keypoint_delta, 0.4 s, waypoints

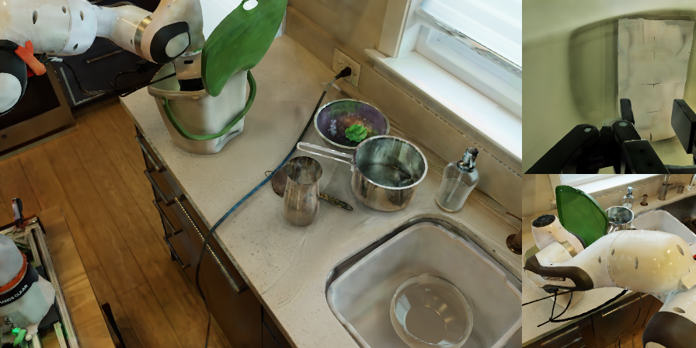R -176 821 958, 1 100 0, 61 -1 79, 31. Camera 907, -1 74 67, 100 1 0

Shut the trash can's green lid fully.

R499357493512502510501498507
